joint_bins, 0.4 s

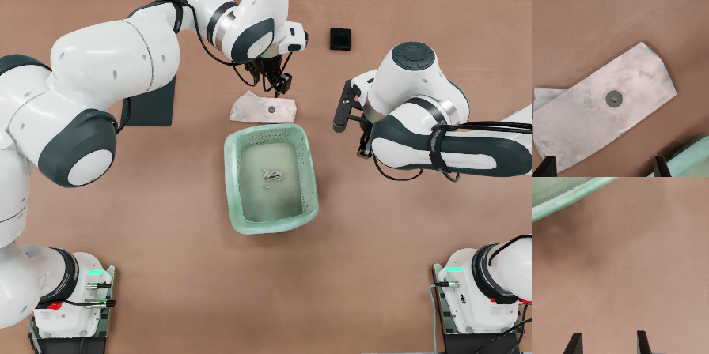R joints 17 -12 27 -149 8 137 -33, 308 -231 173, 0 0 -100, 94 -33 0, 42. L joints -51 38 6 -83 -4 120 -5, 499 13 154, -1 -1 -100, -63 -78 1, 70. Camera -94 18 1035, 35 0 -94, -1 -100 -1

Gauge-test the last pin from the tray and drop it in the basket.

128 128 128 128 128 128 128 118 126 127 130 127 127 128 129 199
